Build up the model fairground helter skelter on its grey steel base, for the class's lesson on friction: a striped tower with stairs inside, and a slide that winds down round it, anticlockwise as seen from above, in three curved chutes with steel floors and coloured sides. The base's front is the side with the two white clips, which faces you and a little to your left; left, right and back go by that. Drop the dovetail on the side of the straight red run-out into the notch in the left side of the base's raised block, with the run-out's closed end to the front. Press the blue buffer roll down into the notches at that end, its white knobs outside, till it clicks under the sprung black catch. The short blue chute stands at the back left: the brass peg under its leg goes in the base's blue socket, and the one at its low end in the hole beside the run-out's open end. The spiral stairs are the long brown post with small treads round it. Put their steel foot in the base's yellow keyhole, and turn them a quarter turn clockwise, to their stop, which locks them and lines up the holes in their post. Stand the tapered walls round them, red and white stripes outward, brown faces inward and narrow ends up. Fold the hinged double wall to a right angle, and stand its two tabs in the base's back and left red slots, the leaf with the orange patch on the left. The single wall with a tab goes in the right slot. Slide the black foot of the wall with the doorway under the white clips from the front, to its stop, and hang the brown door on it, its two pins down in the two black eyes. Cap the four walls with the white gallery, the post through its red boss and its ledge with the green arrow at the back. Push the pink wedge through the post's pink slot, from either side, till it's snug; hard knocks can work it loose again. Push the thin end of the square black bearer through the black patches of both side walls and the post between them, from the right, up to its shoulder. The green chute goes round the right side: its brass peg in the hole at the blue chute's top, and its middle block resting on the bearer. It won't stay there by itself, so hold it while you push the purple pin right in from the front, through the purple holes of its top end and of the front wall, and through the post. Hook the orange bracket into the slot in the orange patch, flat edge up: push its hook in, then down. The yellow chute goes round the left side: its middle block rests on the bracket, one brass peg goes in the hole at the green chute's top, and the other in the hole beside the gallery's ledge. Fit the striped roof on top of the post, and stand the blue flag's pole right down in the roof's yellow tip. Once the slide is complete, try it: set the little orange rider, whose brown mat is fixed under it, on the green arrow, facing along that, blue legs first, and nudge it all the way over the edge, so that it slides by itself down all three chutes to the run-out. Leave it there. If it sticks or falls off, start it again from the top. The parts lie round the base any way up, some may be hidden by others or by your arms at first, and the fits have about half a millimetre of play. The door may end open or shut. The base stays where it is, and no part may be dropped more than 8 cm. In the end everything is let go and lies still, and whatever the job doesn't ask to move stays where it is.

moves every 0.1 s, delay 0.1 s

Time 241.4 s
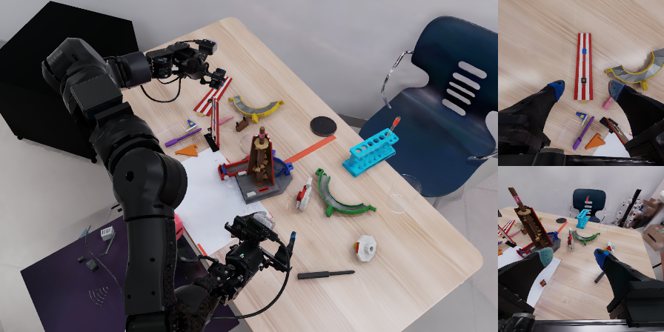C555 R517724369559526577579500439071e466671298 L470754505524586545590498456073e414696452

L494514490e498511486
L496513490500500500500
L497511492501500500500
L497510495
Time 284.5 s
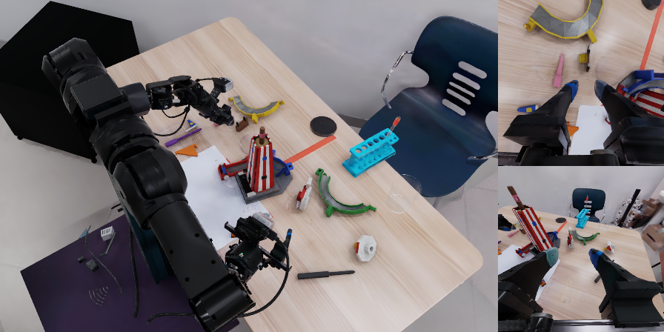C555 R517724369559527576579500439052e489662304 L486762472551584517568472433028e414705437

hold
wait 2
L505506501
L510512502
L512515502
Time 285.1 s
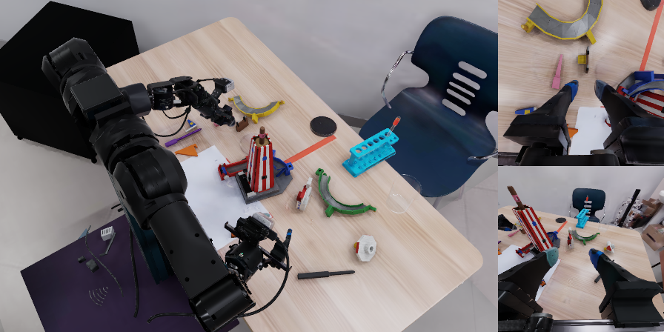C555 R517724369559527576579500439052e489662304 L487763472552584517568472432028e415705437

L513514502
L510511503
L508509502
L506506502
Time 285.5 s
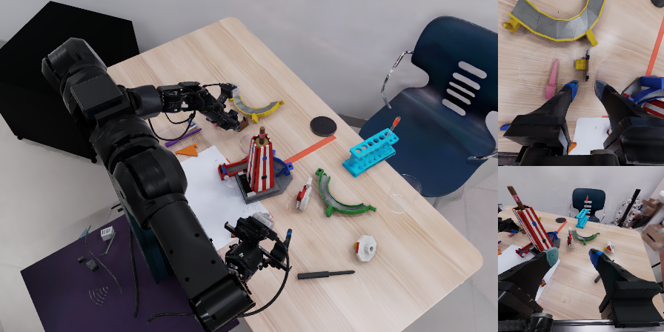C555 R517724369559527576579500439052e489662304 L491769473552584517568472433028e421705437

L505505501
L504504501
L503503501
L501502501501501500473
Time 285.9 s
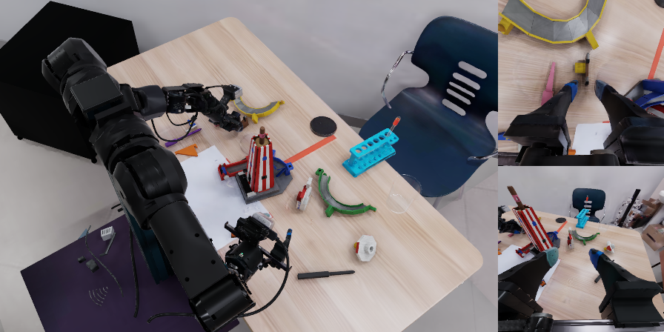C555 R517724369559527576579500439052e489662304 L493771474552584517568472433028e424704438

L501501500501501500473
L500501500500500500486
hold
hold
